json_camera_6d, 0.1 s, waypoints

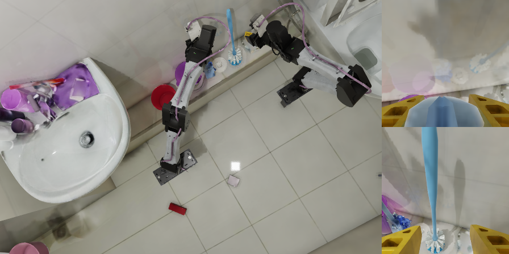R 258 -415 1259, -55 -54 64, 68 -73 -4, 44. L 22 -389 1302, -18 -57 80, 90 -42 -10, 38. Camera 1665, -16 -9 -98
{"right": {"position": [0.258, -0.415, 1.259], "rotation": [-0.492, -0.406, -0.770, 0.677, -0.735, -0.045], "gripper": 0.044}, "left": {"position": [0.022, -0.389, 1.302], "rotation": [-0.392, -0.709, -0.586, 0.902, -0.420, -0.095], "gripper": 0.038}}

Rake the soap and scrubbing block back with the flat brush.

{"right": {"position": [0.258, -0.415, 1.258], "rotation": [-0.490, -0.396, -0.776, 0.668, -0.742, -0.043], "gripper": 0.045}, "left": {"position": [0.024, -0.399, 1.310], "rotation": [-0.391, -0.698, -0.600, 0.904, -0.414, -0.107], "gripper": 0.000}}
